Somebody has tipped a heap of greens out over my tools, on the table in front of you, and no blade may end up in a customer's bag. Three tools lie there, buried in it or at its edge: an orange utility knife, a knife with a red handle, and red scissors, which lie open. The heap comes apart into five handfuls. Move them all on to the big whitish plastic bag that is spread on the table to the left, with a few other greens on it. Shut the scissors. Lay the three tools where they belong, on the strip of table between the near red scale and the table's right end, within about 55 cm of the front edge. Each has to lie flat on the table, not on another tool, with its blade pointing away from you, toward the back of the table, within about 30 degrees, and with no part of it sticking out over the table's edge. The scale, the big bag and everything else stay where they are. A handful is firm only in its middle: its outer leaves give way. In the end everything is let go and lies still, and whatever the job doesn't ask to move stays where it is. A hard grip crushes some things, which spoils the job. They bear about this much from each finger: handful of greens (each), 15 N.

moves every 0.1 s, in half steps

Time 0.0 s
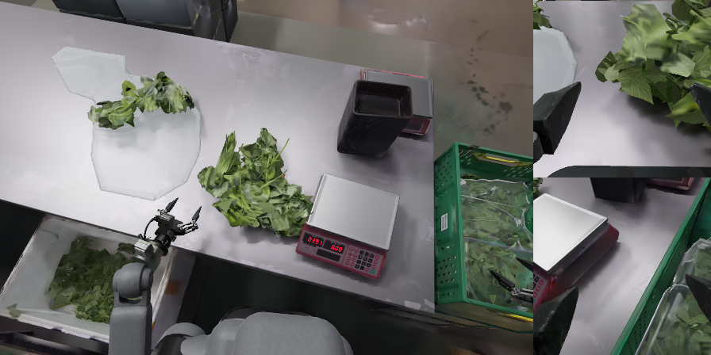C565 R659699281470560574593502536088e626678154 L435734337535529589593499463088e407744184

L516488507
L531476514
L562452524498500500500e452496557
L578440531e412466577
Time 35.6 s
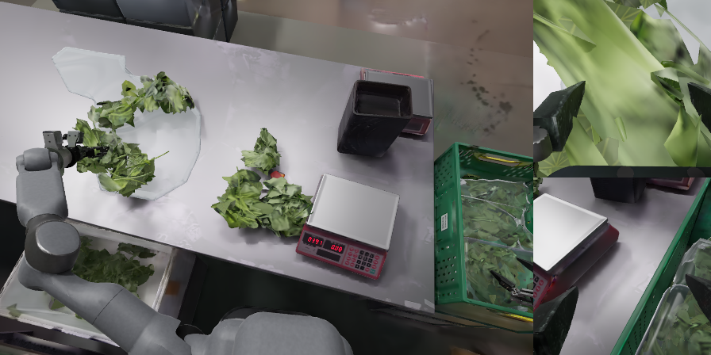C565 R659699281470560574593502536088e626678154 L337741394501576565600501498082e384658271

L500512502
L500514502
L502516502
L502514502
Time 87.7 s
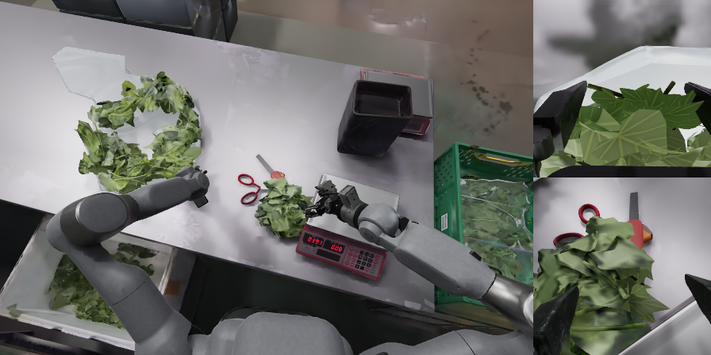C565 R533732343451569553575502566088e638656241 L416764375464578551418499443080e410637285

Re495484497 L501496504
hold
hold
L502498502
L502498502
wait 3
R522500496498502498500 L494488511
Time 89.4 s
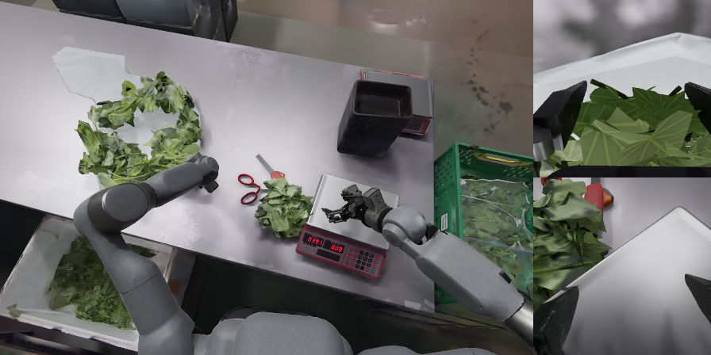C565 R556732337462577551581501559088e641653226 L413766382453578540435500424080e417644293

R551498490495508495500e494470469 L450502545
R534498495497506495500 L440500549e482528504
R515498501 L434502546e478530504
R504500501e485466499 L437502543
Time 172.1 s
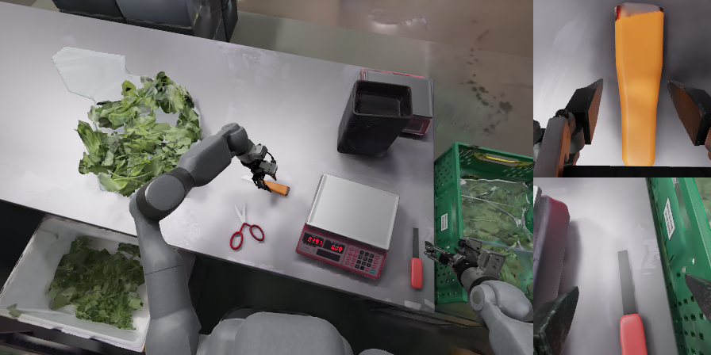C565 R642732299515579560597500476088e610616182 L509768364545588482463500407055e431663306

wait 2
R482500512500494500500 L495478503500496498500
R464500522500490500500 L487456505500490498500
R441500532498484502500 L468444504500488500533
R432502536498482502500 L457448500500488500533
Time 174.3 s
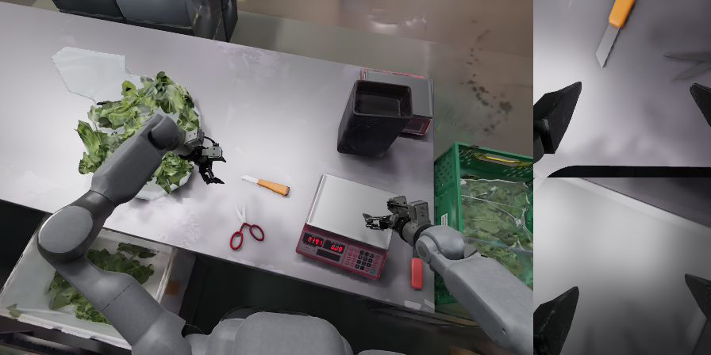C565 R591731329486582556597499525088e620617210 L463736363549587501501501400088e394652279

R456502523498488500500 L452480495500490500500
R454502524498486500500 L456482493498492500500
R443500530498484500500 L445478493498490500500
R431500534500480498500 L432472495500486500500
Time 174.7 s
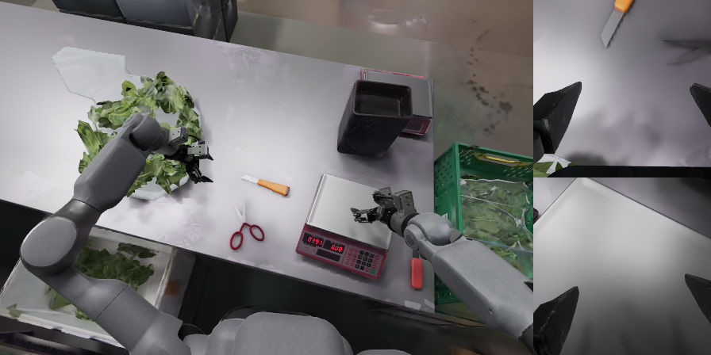C565 R580731335480582553594500535088e618616219 L453731362549587505508501400088e389651273

R455502519500488498500 L457484499498492500500
R455502519498488500500 L471490498498494500500
R444500528498484500500 L471490498498494502500
R431500534498480498500e466488562 L462488495500492500500
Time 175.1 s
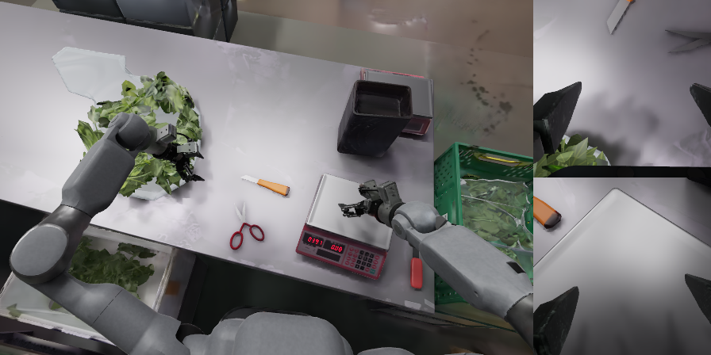C565 R570731339475583550589500545088e615615228 L446727362548587507513501401088e387651270

R457502521500488498500e471488540 L477494497
R457502521500488498500 L487502497
R444502524498486500500 L497506496
R429500531498482498500 L497506496
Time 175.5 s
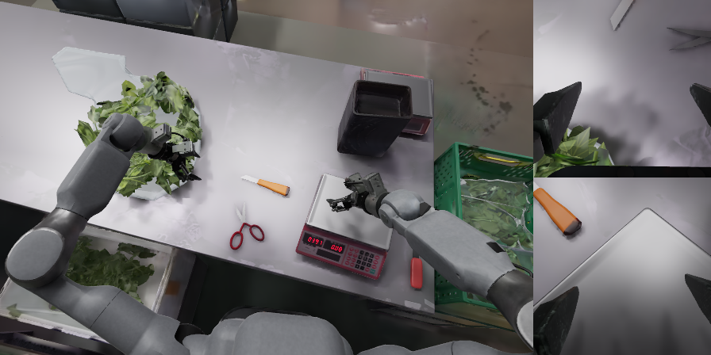C565 R559731344471583547585499553088e609614236 L444726362549587508514501401088e385651268

R455502519500488498500 L497506496
R455502519500488500500 L497504496
R444502524498484500500 L498504498
R429500533498480498500
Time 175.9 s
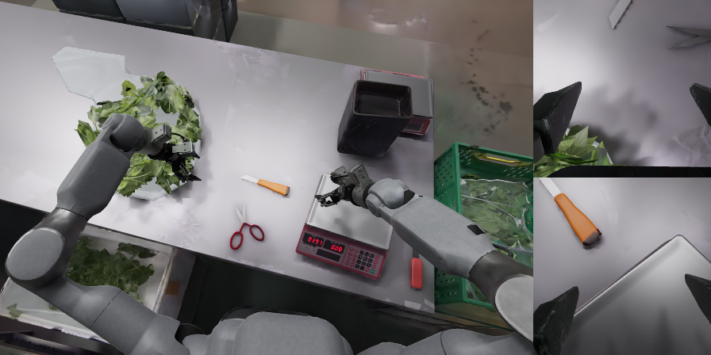C565 R548731349467584543579500562088e605614244 L444727362549587508514501401088e385651268

R455500521500488498500 Le509486502
R455500521500488498500 Le509484502
R444502524500484500500
R429500531500482500500
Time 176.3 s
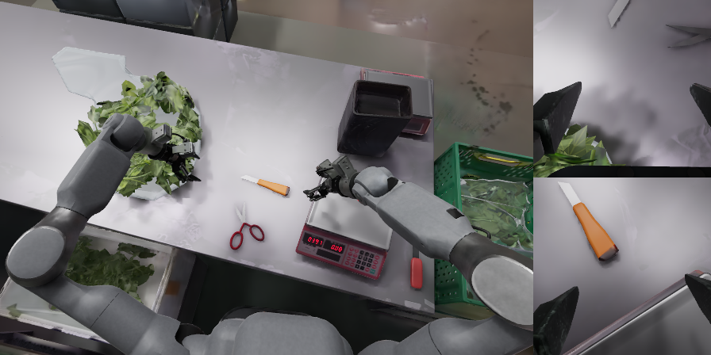C565 R538731353463584539572499569088e599614252 L444727362548587507514500401088e386649268

R457502519498490500500e466502531
R455502521498488498500e464504534
R446506527500484498500
R431506530500480498500
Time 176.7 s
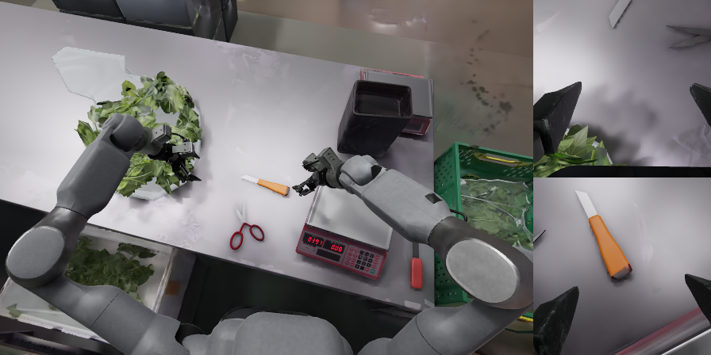C565 R527732358460585535565499576088e592616260 L444727362548587507514501401088e386649268

R455506519500488500500
R459518519500486498500 Le508486500
R453534520498480498500 Le509486502
R440542524498476498500e482552563
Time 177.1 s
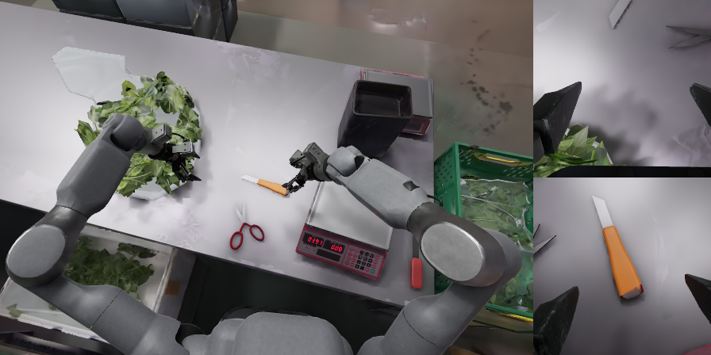C565 R517736362458586529555499584088e586620268 L444727362548587507514501401088e387648268

R455552521498480498500e497558558
R466552513498484502500
R479548506498486500500
R485538505498488500500
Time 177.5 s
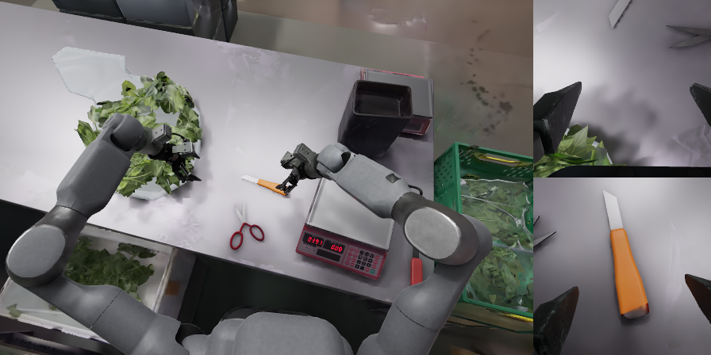C565 R511745364455586523545499590088e585629277 L444727362548587507514500401088e387648268

R487528507500492500500e513536522
R493524504500494500500e522536518
R492518502 Le509488502
R496516501498498500500 Le509486502
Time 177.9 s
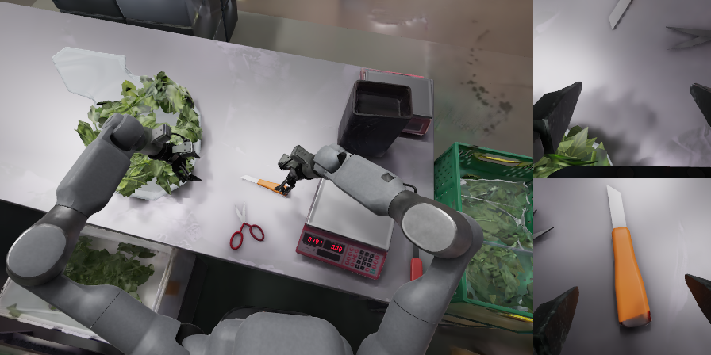C565 R510750364454586521541499591088e587634280 L444727362549587507514501401088e388647268

R498514500500496500500
R496512501e514522509
R496514501500496500500e518526509
R496512501
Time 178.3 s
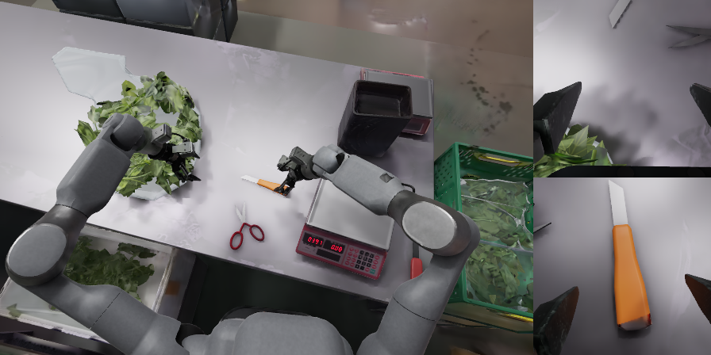C565 R509752364454587520538499592088e588637282 L444727362548587507514501401088e388646268

R498510500
R500504500
hold
hold
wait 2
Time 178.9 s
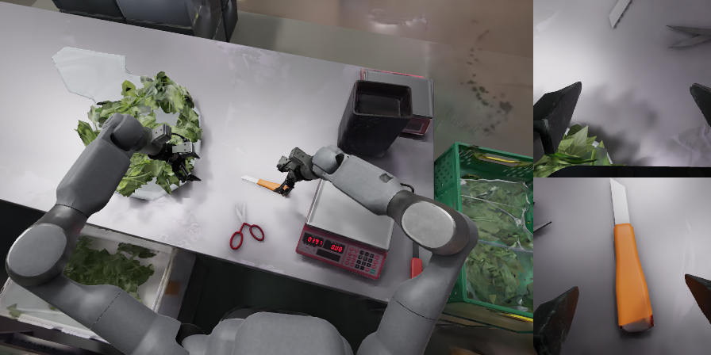C565 R509753364454587520538499592088e588639282 L444727362548587507514500401088e388646268

R495516505500498500478
R487532507500498500478
R482546502498496500483
R482544500498496500495e500540520
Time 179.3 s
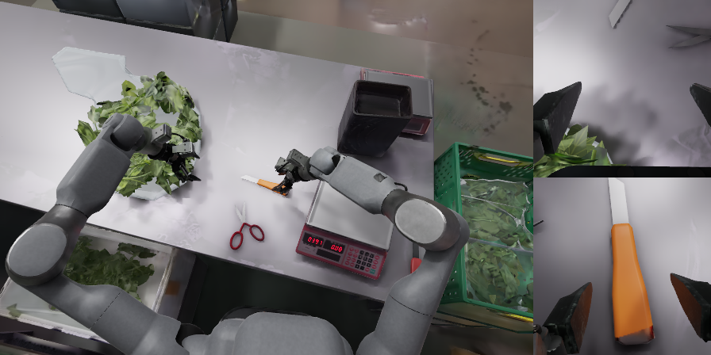C565 R507759366454587519536499593067e587642285 L444727362548587507514501401088e388646268

R486534501e507538517
R486524501
R492522502
R494520501
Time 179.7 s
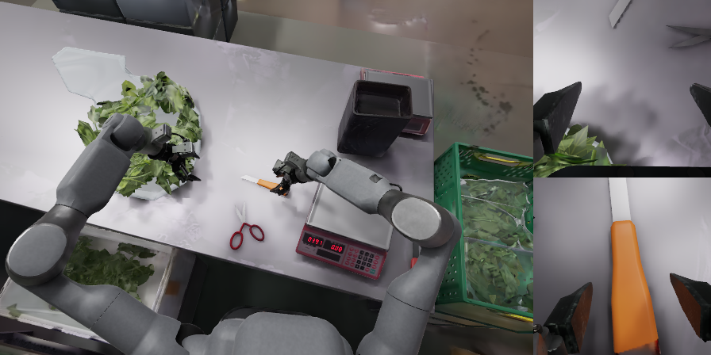C565 R505764366453586519536500593067e587648287 L444727362548587507514501401088e388646268

R493514497
R496512499e511520504
R496512499e513522505
R494512499
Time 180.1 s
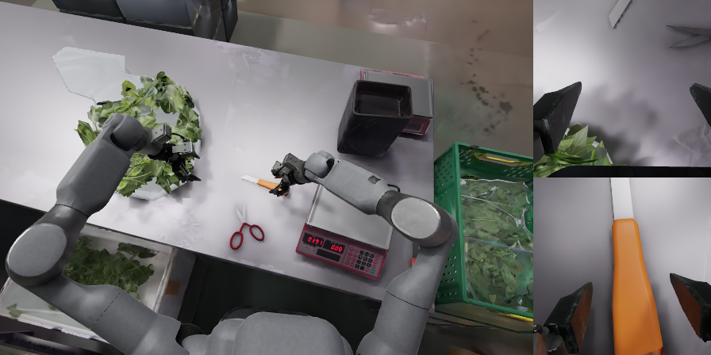C565 R504766366453586518536500593067e588651288 L444727362548587507514501401088e388646268

R496512501
R496514501
R496510499
R495506497500498500460
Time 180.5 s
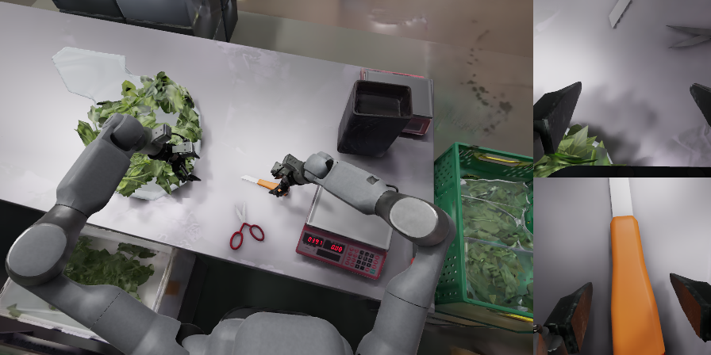C565 R504768366453586518536500593062e588652289 L444727362548587507514501401088e388646268

R498502498500500500460e506508501
R498502498500500500460e506508501
R500500498500500500462
R500500498500500500468
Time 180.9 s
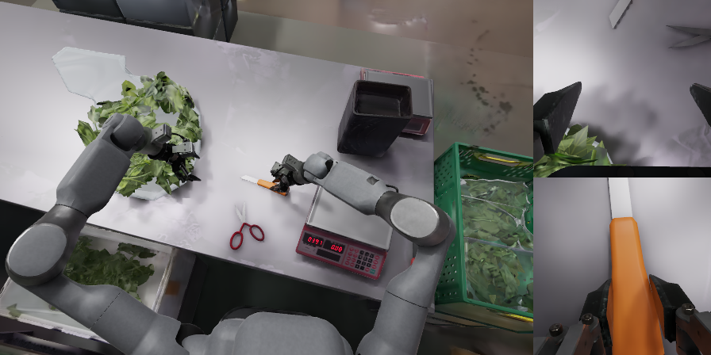C565 R503768366453586519536499593032e589653289 L444727362548587507514501401088e388646268

R500502498500500500468
R500500500500500500468
R502500500
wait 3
R500482500
R500464500
R504440499500506500490
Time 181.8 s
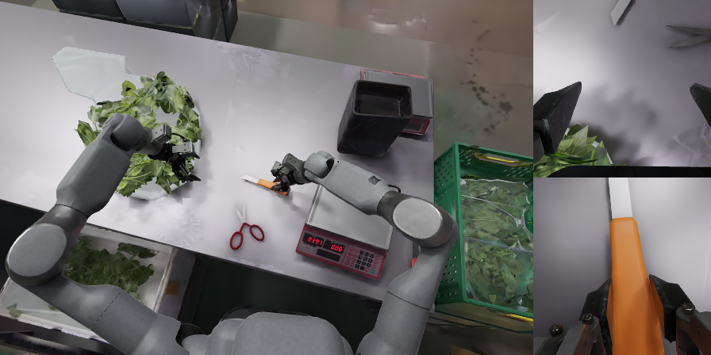C565 R504765366454587518537500593032e590650287 L444727362548587507514501401088e388646268

R508426498500514500490
R514404497502522500490
R517388493502526502490
R531384483502530502490
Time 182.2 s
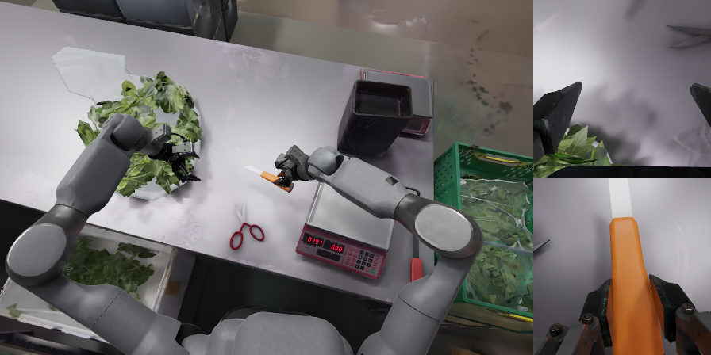C565 R509747365458587526552500585032e595640280 L444727362548587507514501401088e388646268

R545390479502532502490e516404425
R553422471502524500490e505408425
R568452474503518495490
R569470470500516498490
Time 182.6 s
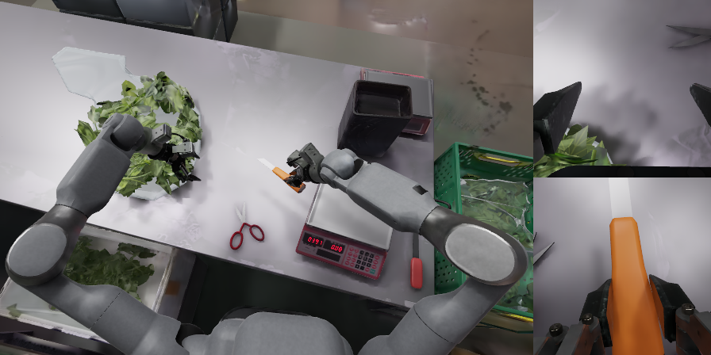C565 R520734359463587533566500575032e599626267 L444727362548587507514501401088e388646268

R543480481500510500490e498458458
R541490480502510500490e487454458
R560498472502512498490
R573498467500514498490
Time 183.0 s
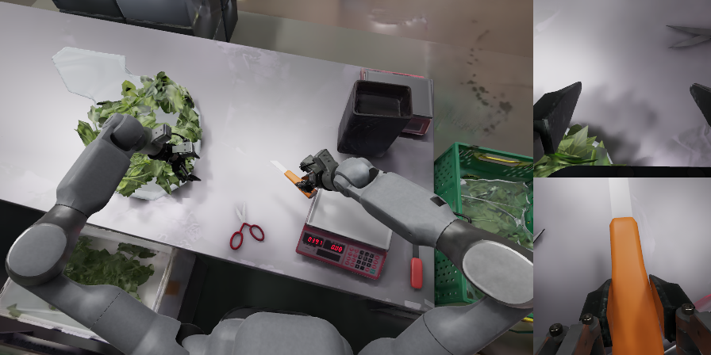C565 R530732354465587536572500570032e601620258 L444727362548587507514501401088e388646268

R547496480500508500490e501472463
R542496477500508500490e490468463
R558498472502512498490
R571500467500514500490
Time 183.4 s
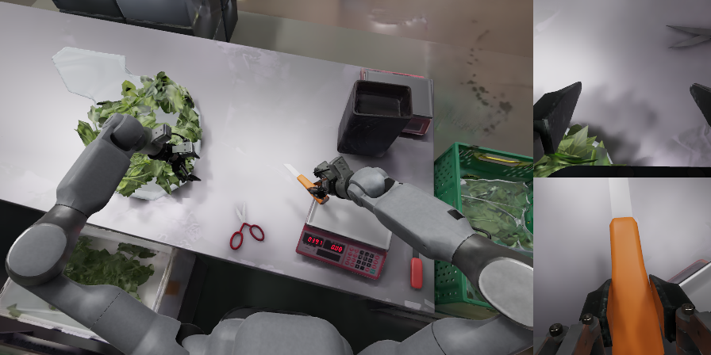C565 R541732349468587538576500565032e603616250 L444727362548587507514501401088e388646268

R545498479500510502490
R545496481500510500490e495478464
R554496473500512500490e493472455
R573498467500514498490
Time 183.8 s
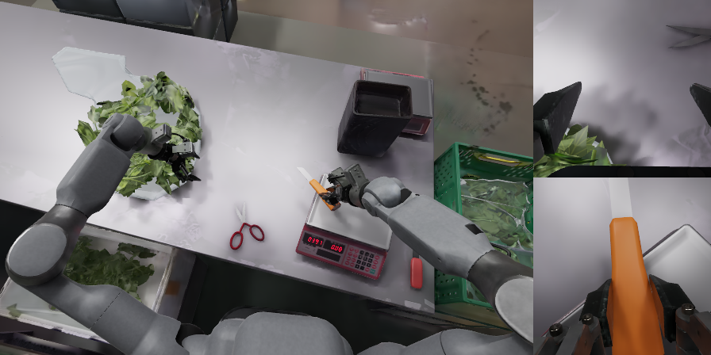C565 R551732344471587540581500559032e605613242 L444727362548587507514501401088e388646268

R547498478500508500490
R547498478502508500490
R556498472502510500490e503486454
R569498466500514500490e501484447
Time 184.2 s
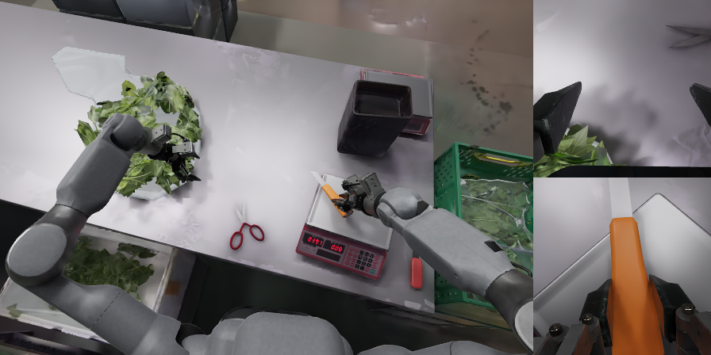C565 R562732339474587542585500553032e609612234 L444727362548587507514501401088e388646268

R547498478500510500490
R545496479500510500490
R556498472500510500490
R569498466500514500490
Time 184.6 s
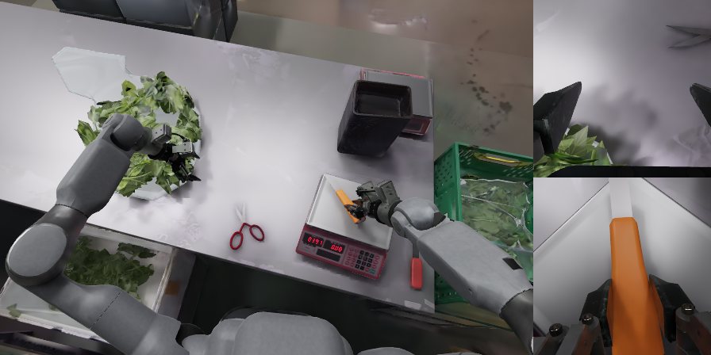C565 R572732333477587544588500547032e610611226 L444727362548587507514501401088e388646268

R544498477500510502490e493488467
R544496477500510500490e485484468
R557498470500512498490
R568498464500516500490
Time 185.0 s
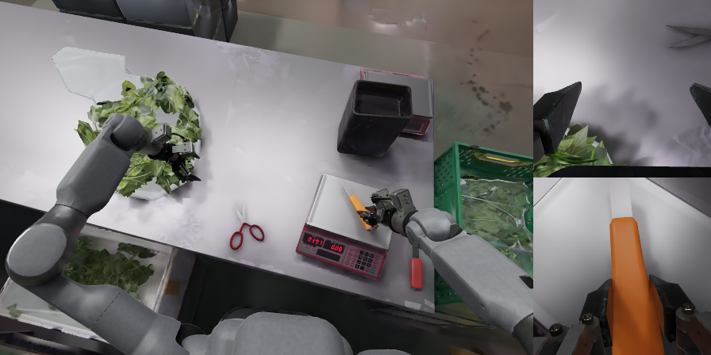C565 R583732328480587545592500540032e610610219 L444727362548587507514501401088e388646268

R542498477500510502490
R542498477502516500490e485488468
R553498469500526500490e478484462
R558498466500526498490
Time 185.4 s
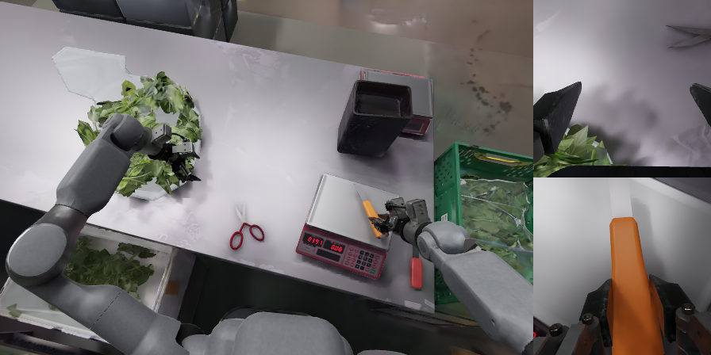C565 R593732322486587548596500527032e609609211 L444727362548587507514501401088e388646268

R557496468500526500490
R562498463500530500490
R553498469500526498490
R551498467500524498490e474486473
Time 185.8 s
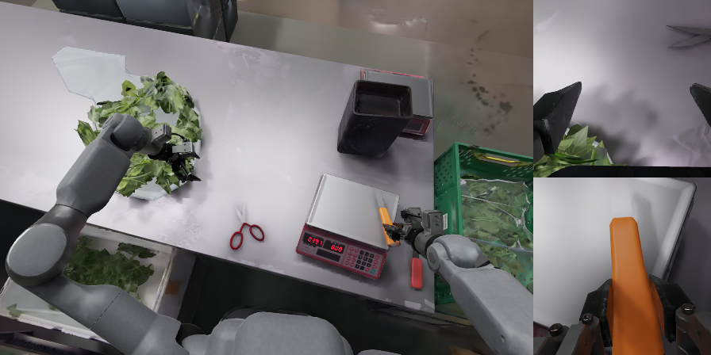C565 R604732315495587549600500509032e606607204 L444727362548587507514501401088e388646268

R558496464502526500490e472486471
R560498465502526500490
R560502463500528500490
R561506459500532500490
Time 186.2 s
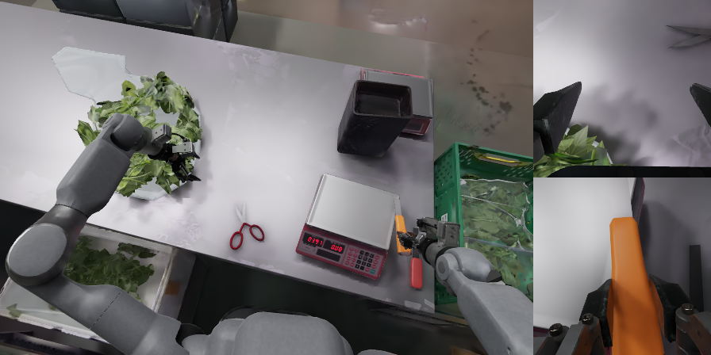C565 R615733308504587549600501490032e603606200 L444727362548587507514501401088e388646268

R548506466500524498490
R534524467500516498490
R529540463502514500490
R523544461500512502490
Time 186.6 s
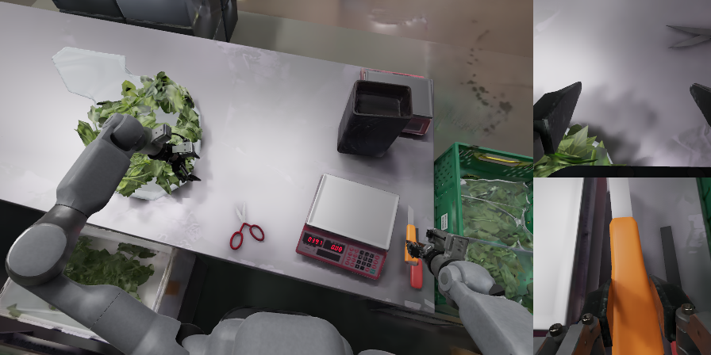C565 R623738301511587549598500478032e603606199 L444727362548587507514501401088e388646268

R507552466498506502490
R499560474
R492570469
R491572467
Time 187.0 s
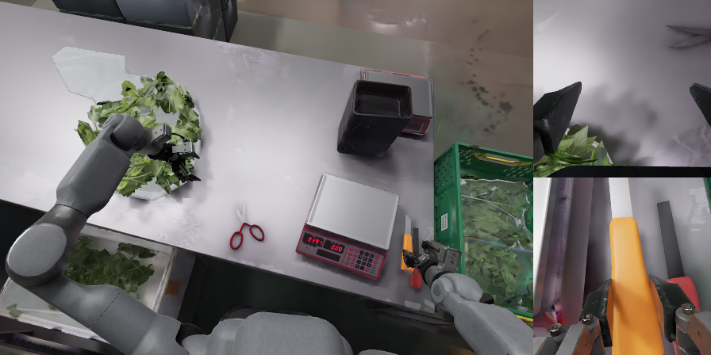C565 R623749296512586549597500477032e609609202 L444727362548587507514501401088e388646268

R492568469
R492560473
R494538481
R495532487
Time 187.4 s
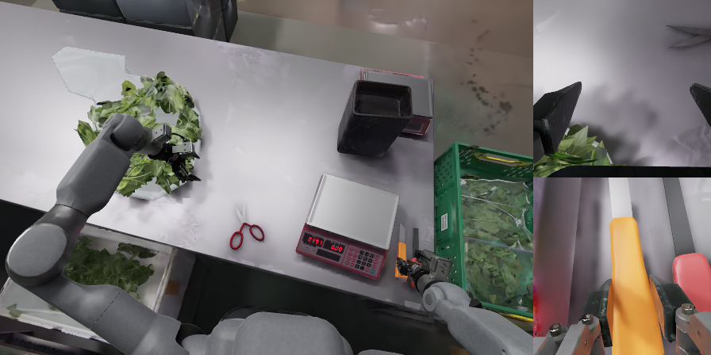C565 R622759292511587549597500477032e615614206 L444727362548587507514501401088e388646268

R498530492
R498530492
R499522494
R501518496
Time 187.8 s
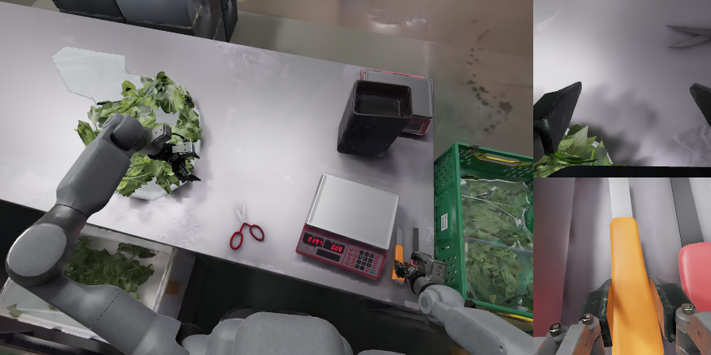C565 R621764290511587548597500477032e619617208 L444727362548587507514501401088e388646268

R502516498
R504514499
R502512502
R502512502
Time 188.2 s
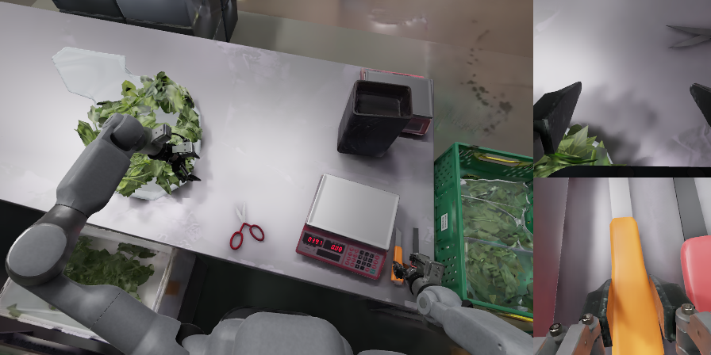C565 R621767290511587548597500477032e621619210 L444727362548587507514501401088e388646268

R502512502
R502508502
R502504500500500498522
R502504498500500500522
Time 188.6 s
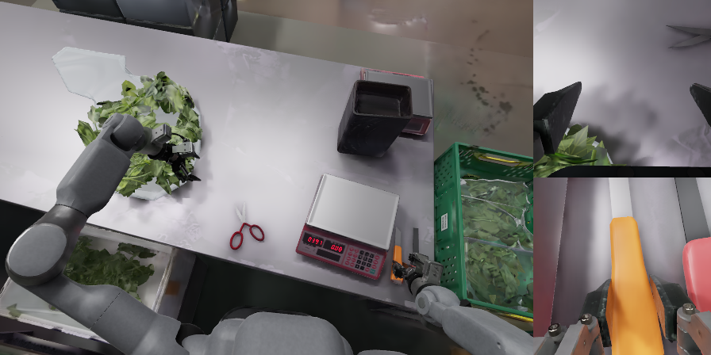C565 R621768291511587549597500477040e622620211 L444727362548587507514501401088e388646268

R502504498500500500520
R502502500500500500508e498496509
hold
hold
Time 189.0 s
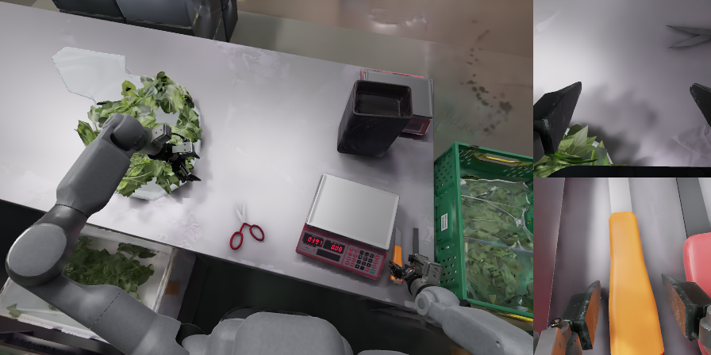C565 R621769290511587548597500477054e622619212 L444727362548587507514501401088e388646268

hold
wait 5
R500478500
R500456502
R505428513
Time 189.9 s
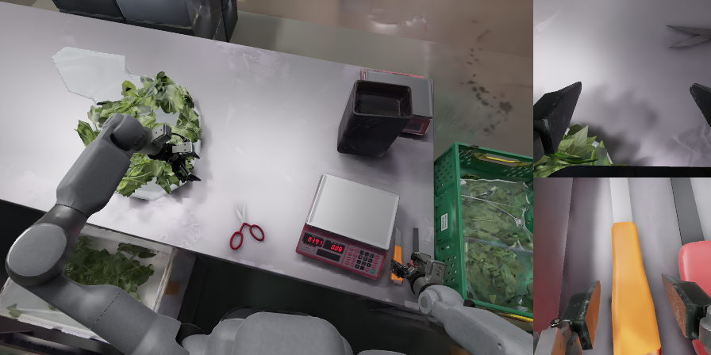C565 R621763290511587548597501477054e617615209 L444727362548587507514501401088e388646268

R509414525502496500500
R512396540505492497500
R519390545505492497500
R507390556505492497535
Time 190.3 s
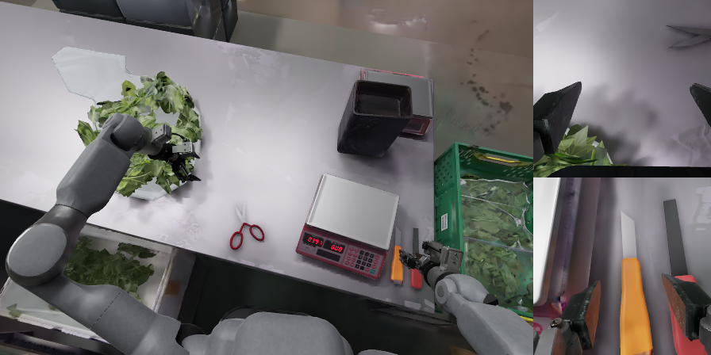C565 R622744297508587549598501482058e605607201 L444727362548587507514501401088e388646268

R497396564505492497535
R470432563505490497526
R455464558504492497509
R442486548500494498500e491490536
